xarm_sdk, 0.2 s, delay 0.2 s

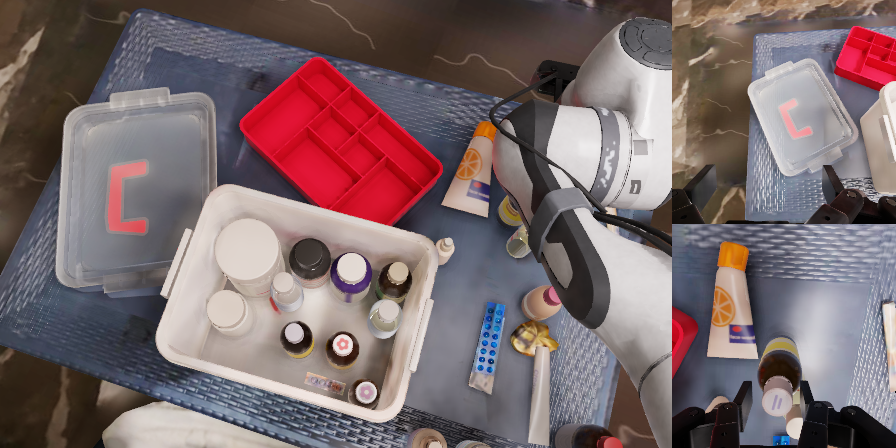R 700 -264 146, -2 1 -100, 9 -100 -1, 44. L 351 401 397, 50 -1 -86, -3 -100 -1, 88. Camera 297 -89 999, 29 9 -95, 31 -95 0
right.set_servo_cartesian([700.2, -264.2, 146.1, -179.3, 1.3, 5.1])
right.set_gripper_position(418)
left.set_servo_cartesian([351.3, 401.3, 396.6, -179.2, -30.1, -2.3])
left.set_gripper_position(850)

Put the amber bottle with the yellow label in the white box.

right.set_servo_cartesian([699.4, -265.7, 144.3, -180.2, 0.1, 5.0])
right.set_gripper_position(426)
